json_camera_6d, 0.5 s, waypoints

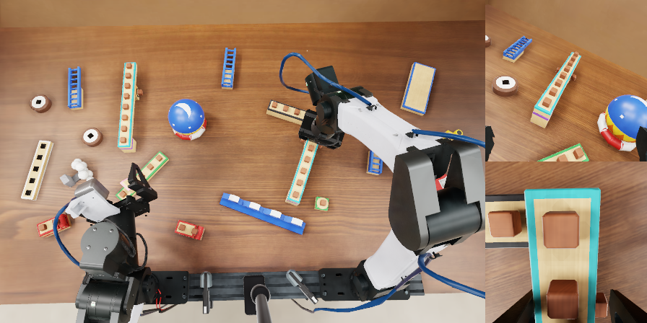R 194 -65 798, 4 15 99, 94 34 -9, 48. L -262 33 631, -26 -82 51, 89 -40 -20, 92. Camera 780, 0 -30 -95
{"right": {"position": [0.194, -0.065, 0.798], "rotation": [0.346, -0.930, 0.127, 0.937, 0.336, -0.093], "gripper": 0.048}, "left": {"position": [-0.262, 0.033, 0.631], "rotation": [-0.368, -0.403, -0.838, 0.894, -0.401, -0.200], "gripper": 0.092}}

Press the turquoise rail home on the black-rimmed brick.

{"right": {"position": [0.194, -0.065, 0.792], "rotation": [0.347, -0.931, 0.114, 0.937, 0.338, -0.091], "gripper": 0.048}, "left": {"position": [-0.262, 0.033, 0.630], "rotation": [-0.368, -0.403, -0.838, 0.894, -0.401, -0.200], "gripper": 0.092}}
